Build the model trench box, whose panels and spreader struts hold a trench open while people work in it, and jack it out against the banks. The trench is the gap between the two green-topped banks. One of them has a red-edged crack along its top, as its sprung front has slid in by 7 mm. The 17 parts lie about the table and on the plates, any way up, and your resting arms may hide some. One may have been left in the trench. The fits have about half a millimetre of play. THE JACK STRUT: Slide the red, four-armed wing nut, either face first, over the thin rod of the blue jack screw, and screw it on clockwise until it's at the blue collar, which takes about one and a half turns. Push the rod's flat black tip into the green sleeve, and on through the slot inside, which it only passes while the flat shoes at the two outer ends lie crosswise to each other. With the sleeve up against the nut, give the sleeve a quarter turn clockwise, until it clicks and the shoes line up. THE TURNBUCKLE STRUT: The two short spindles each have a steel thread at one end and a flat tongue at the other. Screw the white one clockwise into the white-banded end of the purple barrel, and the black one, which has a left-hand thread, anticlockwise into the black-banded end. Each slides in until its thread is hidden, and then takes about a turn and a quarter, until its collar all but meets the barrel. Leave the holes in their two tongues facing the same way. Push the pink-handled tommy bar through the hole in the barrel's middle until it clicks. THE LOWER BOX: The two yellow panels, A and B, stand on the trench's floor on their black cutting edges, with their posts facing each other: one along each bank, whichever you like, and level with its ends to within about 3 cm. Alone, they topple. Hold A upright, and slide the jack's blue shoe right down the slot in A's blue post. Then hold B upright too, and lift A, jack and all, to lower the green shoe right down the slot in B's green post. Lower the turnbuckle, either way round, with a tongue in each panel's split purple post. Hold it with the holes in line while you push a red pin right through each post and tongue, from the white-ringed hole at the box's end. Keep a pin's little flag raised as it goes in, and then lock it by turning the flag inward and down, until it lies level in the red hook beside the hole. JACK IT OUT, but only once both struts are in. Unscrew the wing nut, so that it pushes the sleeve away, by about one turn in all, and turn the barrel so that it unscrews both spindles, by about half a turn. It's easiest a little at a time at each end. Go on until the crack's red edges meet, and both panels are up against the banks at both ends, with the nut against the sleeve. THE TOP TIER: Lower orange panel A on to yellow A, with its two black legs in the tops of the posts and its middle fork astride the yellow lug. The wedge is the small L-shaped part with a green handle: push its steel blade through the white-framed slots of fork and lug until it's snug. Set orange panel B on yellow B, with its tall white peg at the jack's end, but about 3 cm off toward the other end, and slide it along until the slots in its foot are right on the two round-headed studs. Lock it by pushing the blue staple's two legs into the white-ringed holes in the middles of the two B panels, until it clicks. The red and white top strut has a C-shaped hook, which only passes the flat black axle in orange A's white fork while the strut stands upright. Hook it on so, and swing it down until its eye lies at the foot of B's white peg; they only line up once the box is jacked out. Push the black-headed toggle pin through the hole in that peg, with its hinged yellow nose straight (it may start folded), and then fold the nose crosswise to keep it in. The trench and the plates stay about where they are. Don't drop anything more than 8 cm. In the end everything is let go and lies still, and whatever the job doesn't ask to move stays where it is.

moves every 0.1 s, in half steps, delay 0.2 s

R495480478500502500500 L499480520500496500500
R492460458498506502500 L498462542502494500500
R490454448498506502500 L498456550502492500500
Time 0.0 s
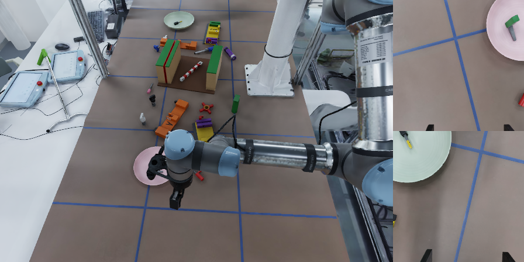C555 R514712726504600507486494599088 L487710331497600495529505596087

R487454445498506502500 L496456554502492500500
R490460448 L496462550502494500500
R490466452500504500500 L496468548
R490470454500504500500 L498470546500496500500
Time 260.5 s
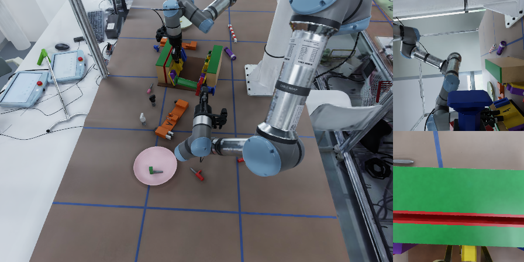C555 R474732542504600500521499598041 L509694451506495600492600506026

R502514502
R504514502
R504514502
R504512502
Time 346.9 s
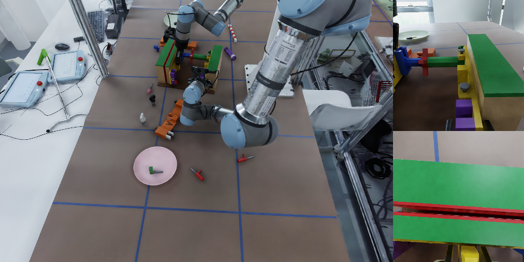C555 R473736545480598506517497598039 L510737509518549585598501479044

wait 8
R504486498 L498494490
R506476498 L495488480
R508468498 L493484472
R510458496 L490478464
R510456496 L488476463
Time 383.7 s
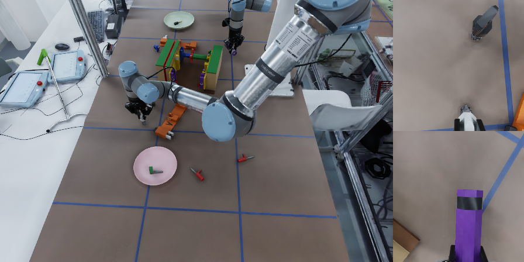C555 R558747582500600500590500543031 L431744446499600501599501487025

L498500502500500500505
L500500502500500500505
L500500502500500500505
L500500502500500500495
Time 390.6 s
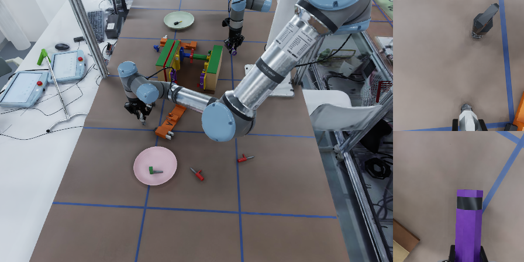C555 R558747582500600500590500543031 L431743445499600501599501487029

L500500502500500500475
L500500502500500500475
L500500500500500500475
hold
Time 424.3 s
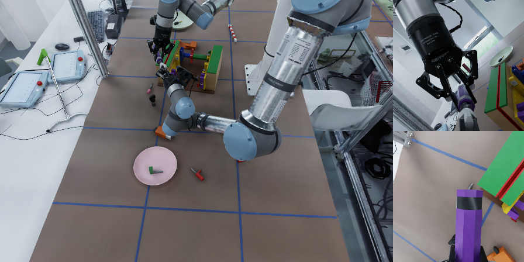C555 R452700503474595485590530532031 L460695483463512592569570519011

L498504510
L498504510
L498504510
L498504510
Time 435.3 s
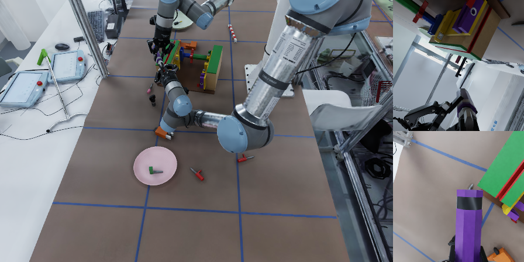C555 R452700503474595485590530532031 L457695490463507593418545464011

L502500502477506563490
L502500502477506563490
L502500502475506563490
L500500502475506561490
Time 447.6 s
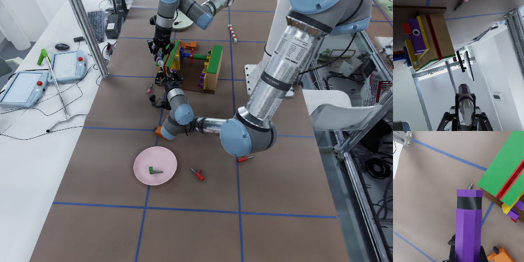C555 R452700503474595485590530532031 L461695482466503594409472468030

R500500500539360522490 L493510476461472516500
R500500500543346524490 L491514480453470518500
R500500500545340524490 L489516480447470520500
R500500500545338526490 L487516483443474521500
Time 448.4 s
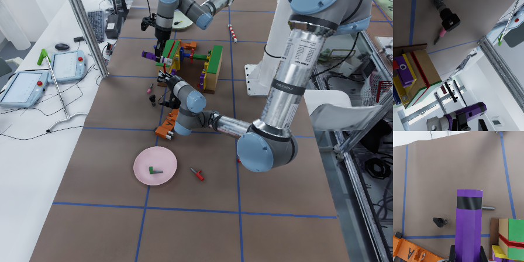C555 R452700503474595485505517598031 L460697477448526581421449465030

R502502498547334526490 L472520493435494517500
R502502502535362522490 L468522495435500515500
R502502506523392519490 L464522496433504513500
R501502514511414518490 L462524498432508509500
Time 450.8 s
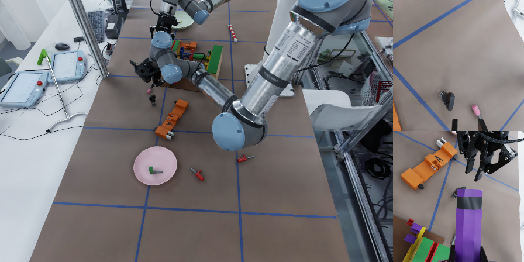C555 R450699523469584455410460486031 L443717479470593521430464561030

R497502530497474516490 L492524498479514481500
R499502524499480512490 L494518498485510485500
R499502522499482512490 L494516498485510485500
R499502520499482512490 L494516498487510485500
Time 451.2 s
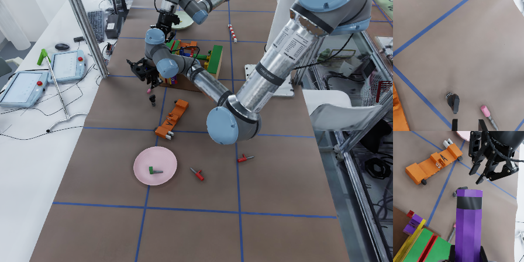C555 R450699527469581450414453478031 L442719479479597514431475568030

R499500520499482512490 L494518496487510485500
R499500520499482512490 L494518496487510485500
R499502520499484512490 L496516496487508485500
R501502518499484512490 L496516496487508487500
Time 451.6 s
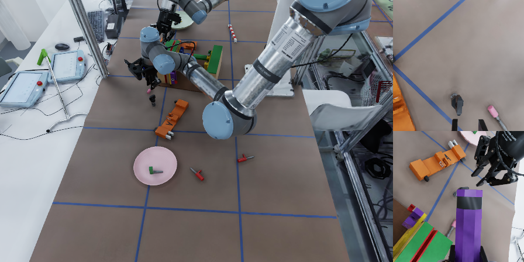C555 R450699529469579448418450472031 L442721479485598510433482572030

R501502514498488508490 L496512498492506490500
R501502512498488508490 L496510498492506490500
R501502512498488508490 L496508498494504492500
R501504512500488510490 L496508498494504492500
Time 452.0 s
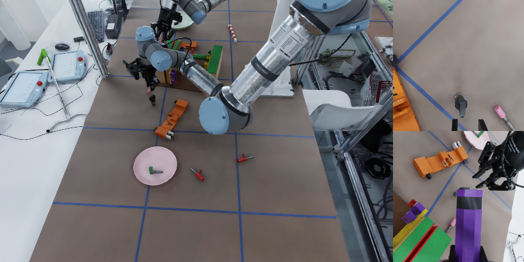C555 R450699531469577445423445467031 L441724479491599505435491575030

R499506514500488510490 L498508496494504492500
R499506514500488510490 L498508496494504492500
R499504512500490508490 L498508496496504492500
R499504512500490508490 L498506498496504492500
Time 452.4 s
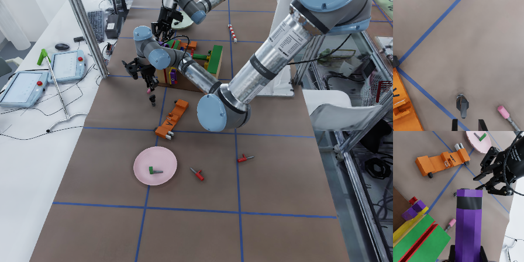C555 R450698532468576443427442463031 L441725479495600503436495577030

R499504512498490508490 L496506498496504492500
R501504512498490508490 L496506498496504494500
R501504512498488508490 L496504498496502496500
R501506512498488510490 L498504496
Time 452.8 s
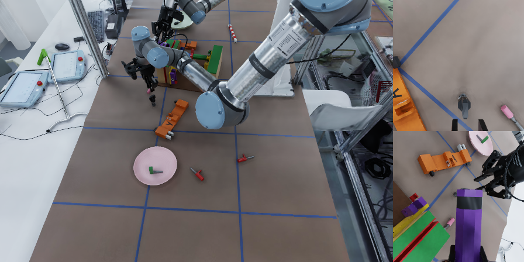C555 R449698533468575441431439460031 L441726479498600501437498578030

R499506512500488510490 L498502496
R499506512500486510490
R498504510500488510490
R500504510500490508490
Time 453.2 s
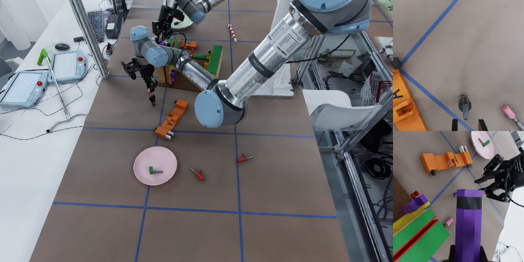C555 R449698534468573439436436457031 L441726479499600500438500579030

R500504508500494504490
R500504506
R500506504
R500506504
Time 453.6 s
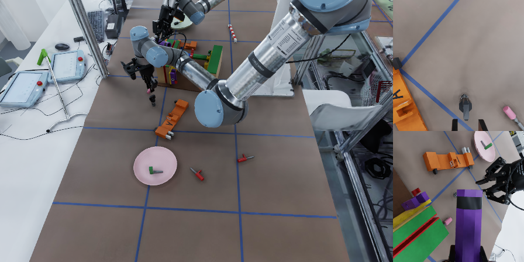C555 R449698534468572438440434455031 L441726479499600499438500578030

R500506504
R500504502
hold
hold
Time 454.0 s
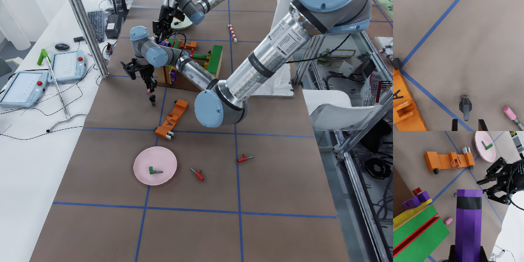C555 R449699535469572438440434454031 L441726478499600499438500578030

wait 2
L500512502
L500524502
L500534502
L502540502
L504544504
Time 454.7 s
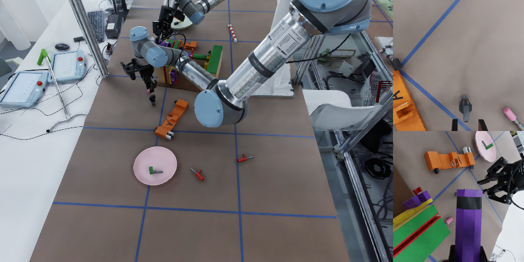C555 R449699535469572438440434454031 L440727478499600499438500578030

L504538502
L504536502
L504534500
L504532500
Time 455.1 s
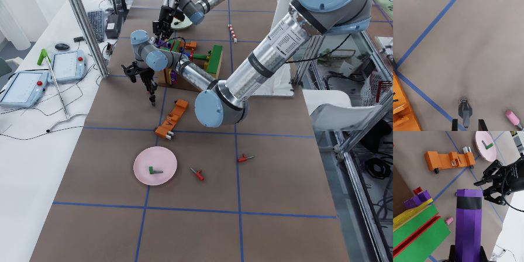C555 R449699535469572438440435454031 L440731478499600499438500578030

L504532500
L504530500
L504528500
L504526500
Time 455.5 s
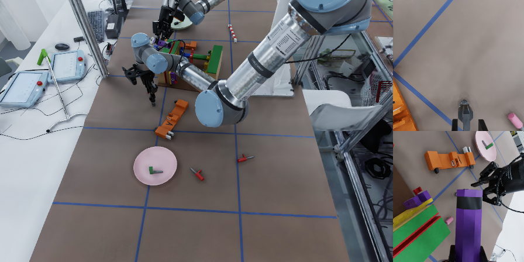C555 R449699535469572438440434454031 L440734478499600499438500578030

L504524502
L504520502
L504518502
L504516502
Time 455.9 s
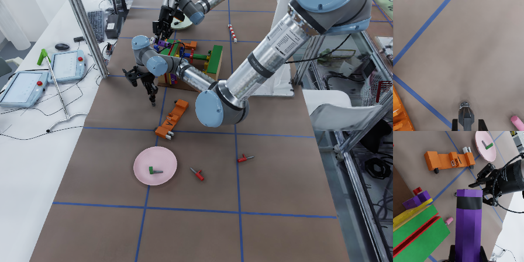C555 R449699535469572438440434454031 L440737478499600499438500578030

L504514502
L504514504
L504514504
L504514504
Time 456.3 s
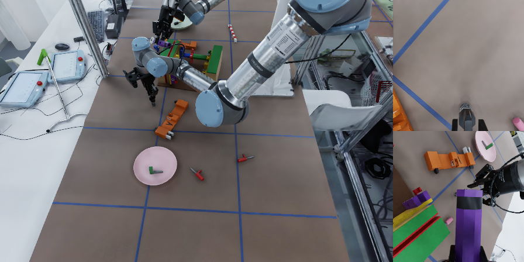C555 R449699535469572438440434454031 L440738478499600499438500578030

L504512504
L504512504
L504510502
L504510504
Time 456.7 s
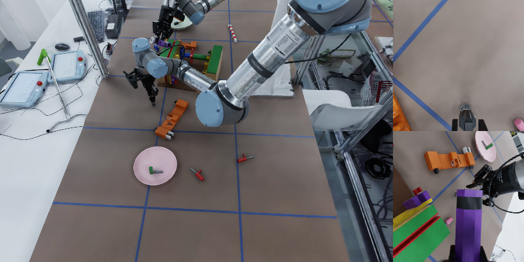C555 R449699535469572438440434454031 L440740478499600499438500578030

L504510504
L504510502
L504512504
L504510504
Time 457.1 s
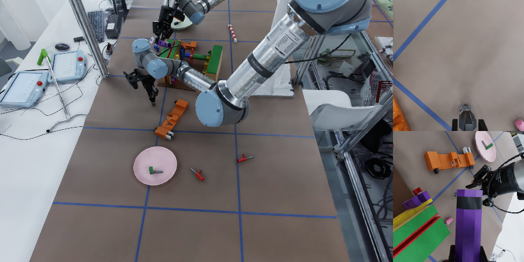C555 R449699535469572438440434454031 L440740478499600499438500578030

L504510504
L504510504
L504508504
L504506504
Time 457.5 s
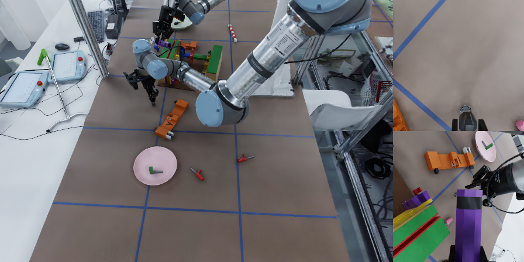C555 R449699535469572438440434454031 L440741478499600499438500578030

L504506502500500498470
L504504502500500498470
L504504502500500498470
L504504502
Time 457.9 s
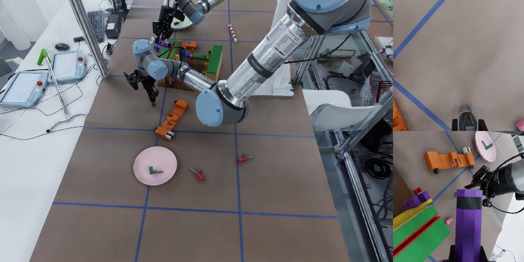C555 R449699535469572438440434454031 L440742478499600499438500578030

L502502502500500500477
L502502500500500500489
L502502500500500500489
L500502500500500500489
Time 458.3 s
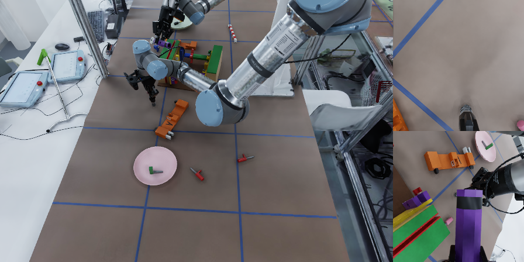C555 R449699535469572438440434454031 L441742478500600499438500578011

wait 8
L502490498
L502480498
L502452498
L500426498
L500416498504508506490
L502414498509516512490
L510410504513526519490
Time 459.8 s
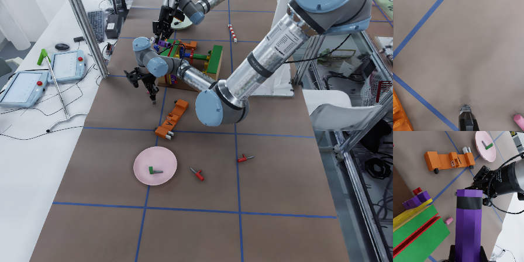C555 R449699535469572438440434454031 L441739479500600499438501578011

L516406507517536525490
L523404513519540531490
L527402517522544535490
L533406519520546537490
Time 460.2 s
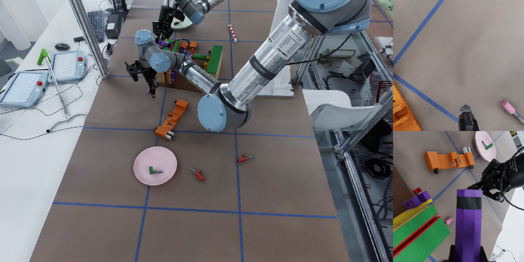C555 R449699535469572438440434454031 L443728480494600504446493584011

L539410522520546539490
L545416524518546541490
L551422528516546541490
L553426530514546543490
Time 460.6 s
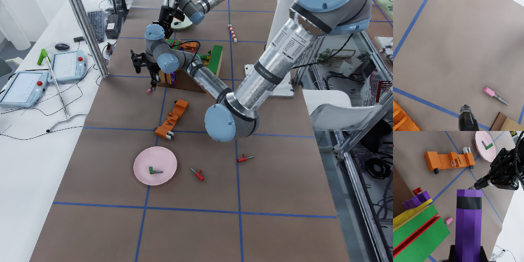C555 R449699535469572438440434454031 L447717483481597515465479591011

L555430529512546543490
L558434531512544545490
L560438533510544546490
L553446530508538544490
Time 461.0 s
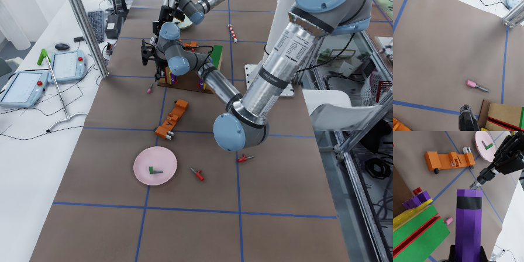C555 R449699535469572438440434454031 L452709486470592525485470594011

L549454528506532540490
L543460524506528536490
L535468518505522528490
L533470519503520528490
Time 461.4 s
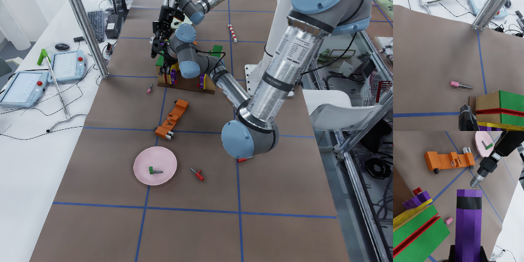C555 R449699535469572438440434454031 L459703490459585534507465594011

L531472519503520528490
L533472521503522530490
L527476517501518526490
L529478519501518528490
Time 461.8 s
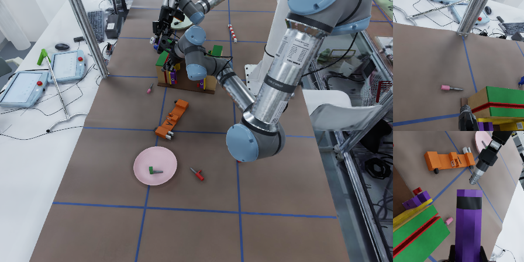C555 R449699535469572438440434454031 L463699493453579540521466592011

L529478519501518528490
L533476521501520532490
L525480517501516526490
L527480517501516528490
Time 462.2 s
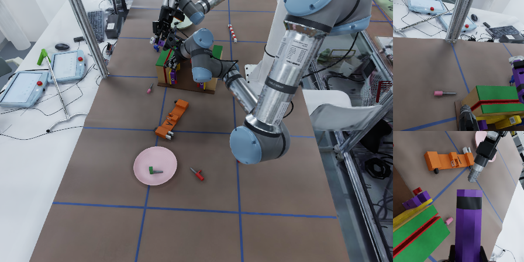C555 R449699535469572438440434454031 L467697495448573545532468589011

L527480519501516530490
L529478521499518532490
L531478525500518536490
L531476525500518538490
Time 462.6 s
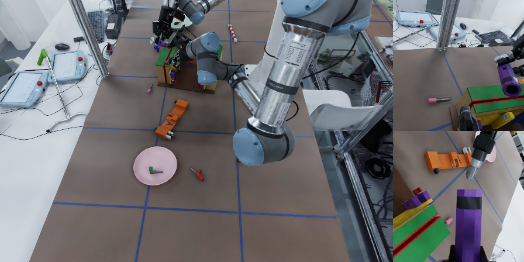C555 R449699535469572438440434454031 L471695498443565549543473586011

L529478525500518538490
L527478523498516538490
L523480523498516536490
L519484519498514534490
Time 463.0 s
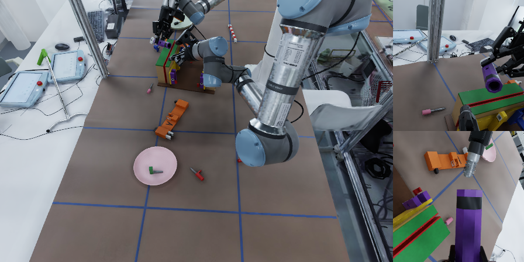C555 R449699535469572438440434454031 L475693502438557554554480582011

L517488517497512530490
L513488515497510530490
L511490516497508528490
L509490514497508526490
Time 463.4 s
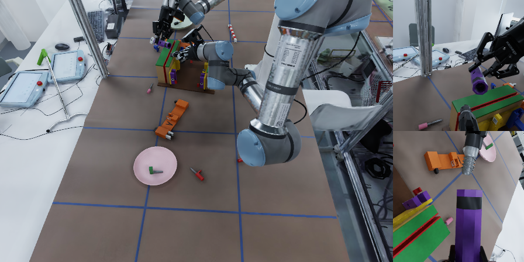C555 R449699535469572438440434454031 L477691504434549557560488579011

L509490514497508526490
L507490514499508524490
L504492510499506518490
L502492508499504516490
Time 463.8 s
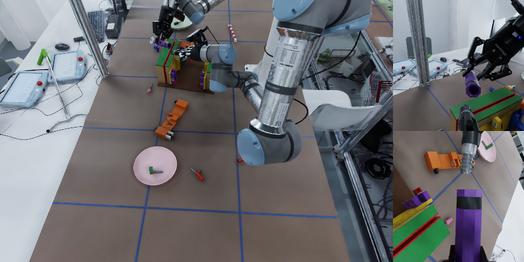C555 R449699535469572438440434454031 L479690506431542559564496577011

L502492508499504516490
L502492508499504516490
L500492508499504516490
L500492508499504516490
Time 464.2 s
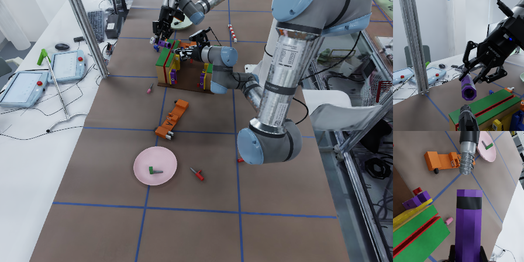C555 R449699535469572438440434454031 L480689508430537561567503575011

L500492506499502516490
L500492506499502514490
L500492506499502514490
L500494504501502512490
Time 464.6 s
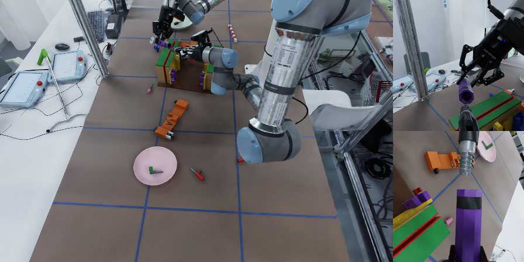C555 R449699535469572438440434454031 L480689509429532562568508573011

L498494504501502512490
L498494504501502512490
L498494504499502512490
L498494506499502512490
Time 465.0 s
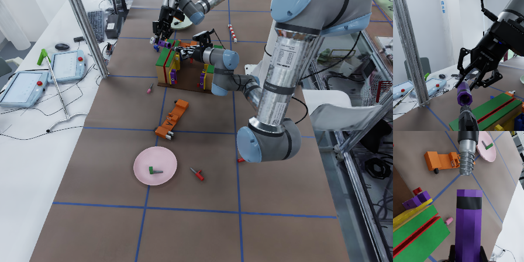C555 R449699535469572438440434454031 L480689510428529563568511573011

L498494506499502512490
L498494506499502512490
L498494504499502512490
L498494502500500508490
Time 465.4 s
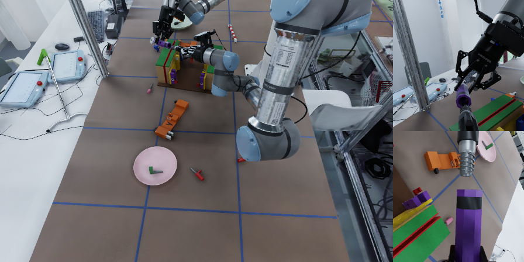C555 R449699535469572438440434454031 L480688511427526564568515572011

L498494500
L498496498
L498496498
L498496498
